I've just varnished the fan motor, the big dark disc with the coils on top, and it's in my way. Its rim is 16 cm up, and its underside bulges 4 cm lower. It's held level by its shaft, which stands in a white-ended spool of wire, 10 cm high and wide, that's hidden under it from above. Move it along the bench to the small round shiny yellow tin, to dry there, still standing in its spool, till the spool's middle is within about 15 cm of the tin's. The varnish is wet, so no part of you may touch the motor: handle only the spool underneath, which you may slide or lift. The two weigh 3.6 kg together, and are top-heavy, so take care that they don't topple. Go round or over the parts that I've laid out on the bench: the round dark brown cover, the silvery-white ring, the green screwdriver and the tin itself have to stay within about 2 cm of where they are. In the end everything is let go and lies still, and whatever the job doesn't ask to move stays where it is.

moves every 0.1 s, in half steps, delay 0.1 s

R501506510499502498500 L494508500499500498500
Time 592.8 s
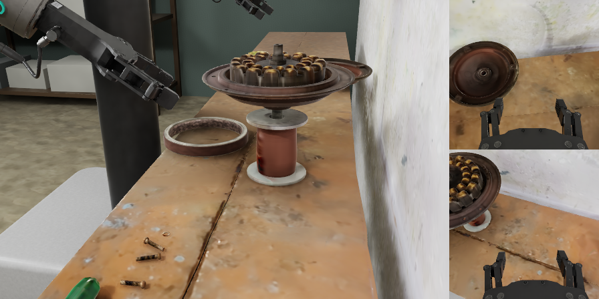C522 R488530373578561514518499402072e399482434 L527529537577558474467502406073e406457577

R504510522501504496500 L489514499499500496500
R504514528501504496500e472484518 L484522500497500497500
R502512524499504496500e462476506 L486518502
R497516528499502498500 L485518500499500498500
R499514527501504496500 L489514497
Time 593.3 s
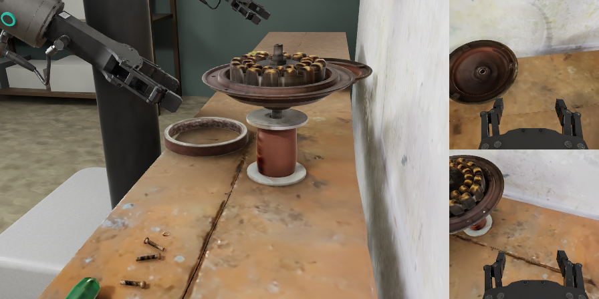C522 R489533378581557510514498401072e395479438 L525532537579554473466502406073e405457577

R502514529503504495500e477484515 L487518499498498499500
R502516529501504496500e473480507 L487516499497498497500
R500518529499502496500 L485518500
R502516531501504496500 L487518499499500498500
R500512523 L490514501
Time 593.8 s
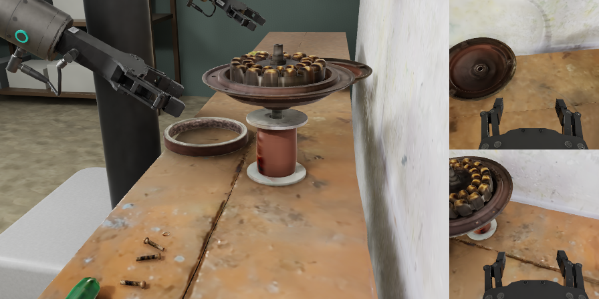C522 R489536384584553507509498400072e391477442 L522536537581552472467502406073e404457576

R500512523501504496500e480484503 L490514501499500496500
R502514522500506494500e476480502 L489514499
R496522530501502498500 L487518499497498497500e504502507
R497520528501504498500 L489516499e506504507
R499520527501506496500 L489518499499500496500
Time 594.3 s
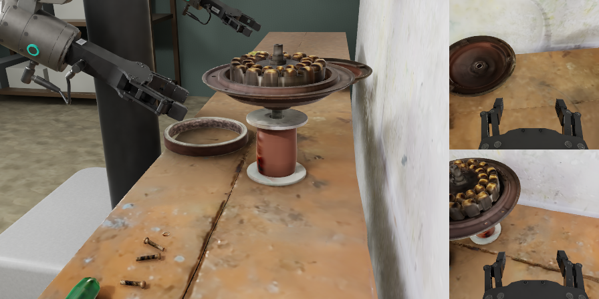C522 R490539390587550503505497400072e389474445 L519540537583549472467501405073e405457576

R499520527501506496500e481484499 L491514498
R497522528503504495500e476480488 L489516499497500497500
R494518524 L494510500
R497516519502502499500 L492514500499500498500
R501514520499506496500e486488495 L491514498499500496500
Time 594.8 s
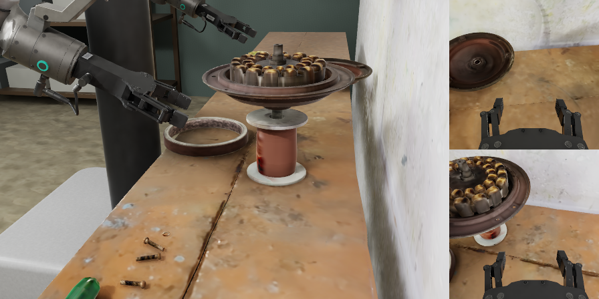C522 R490543395589546501502498400072e387472446 L517542537584546471467501406073e405458576

R499520527501506496500e483486492 L489518497497500497500
R496524532501502498500 L489516499497500497500
R499522527501504496500 L489516499499500496500
R499520527503506495500e494494493 L489516497499500496500
R501518527503506495500e489492484 L489518497497498497500e510510506
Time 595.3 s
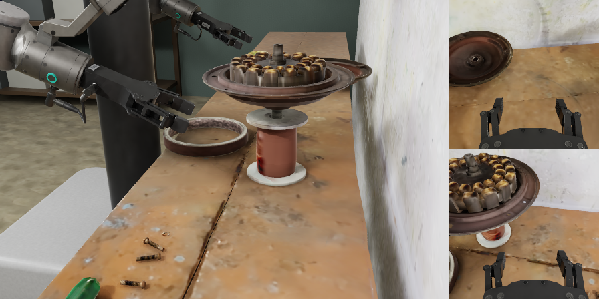C522 R490547400591542496496497400072e385471447 L514546537586542471467501406073e406459575

R498516523 L494512500e508508508
R500516521501502498500 L493512498499500496500
R500516521499504496500 L491512498
R501520527501504496500e496498486 L489518499499500496500
R503520526501504496500e496498478 L489516499
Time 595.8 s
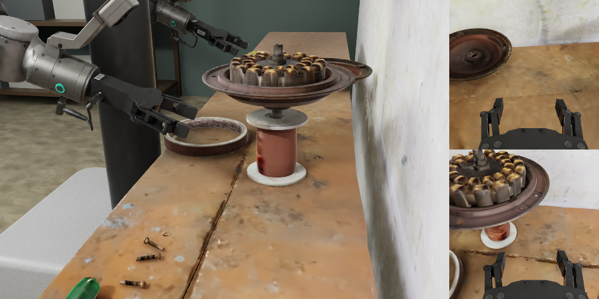C522 R491551406592538492492498400072e385470447 L511550537587539471468501405073e407462575

R500522529501502498500 L489516499497500497500
R500522529501504496500 L489514499
R503518526500506494500 L491516498499500496500
R503514520e499502482 L495512497
R505514517501504498500e496500472 L495512497498500499500e510510506
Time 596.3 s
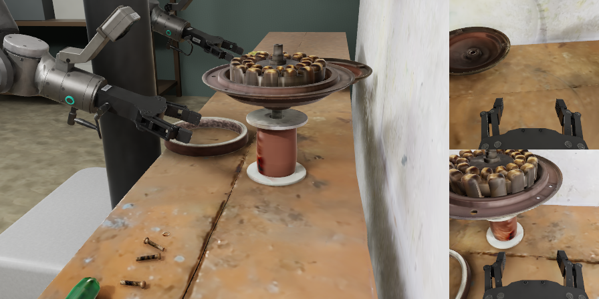C522 R491555411593534488488498401072e386472447 L509553537588536470467501405073e408464574

R504516524501502496500 L493510498497500497500e512510507
R504520530503502495500 L491514498
R507516525501504496500 L491514498499500496500
R506516523501506498500e509508493 L493512498
R506514523501504496500e508508485 L493512498499498498500
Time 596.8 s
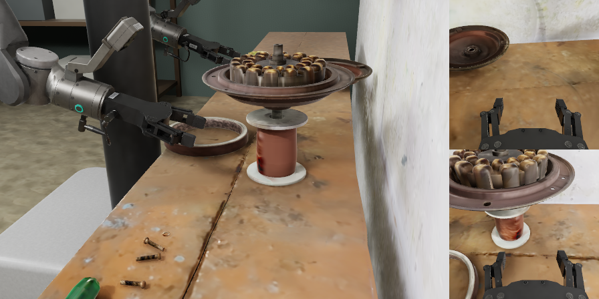C522 R492558416594530484483499401072e388473445 L506557537589533469467500405073e411466574

R504514524501500496500 L496508499
R505514517499502498500 L496508499497500497500e510508506
R504510514 L496506499e512508507
R506508515e504506484 L496508499
R508508512502502499500e504506476 L498506499
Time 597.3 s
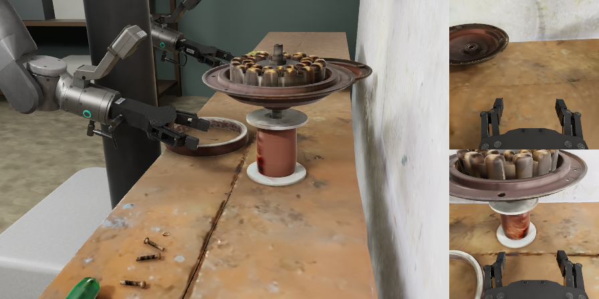C522 R493561420594529482482499402072e390475444 L505558537590531469468500405073e412468574

R508506514 L498506499
R508504512 L498506499499500498500
R507504509 L498504499
R505506511 L499504498
R505506511e506506484 L499504496499498498500
